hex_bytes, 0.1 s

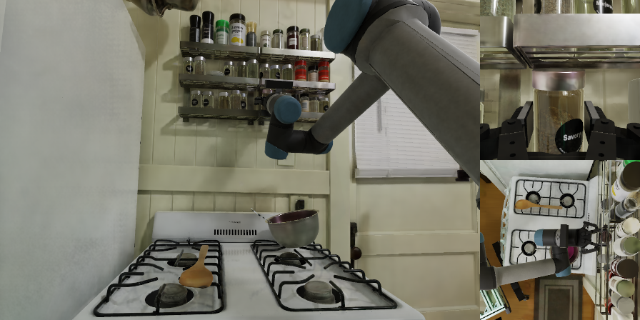R 105 -321 957, -11 -40 91, 99 0 12, 40. Camera 229, 0 -8 100, 100 -2 0

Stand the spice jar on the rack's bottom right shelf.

7F17FB81A8087B87F5FFF
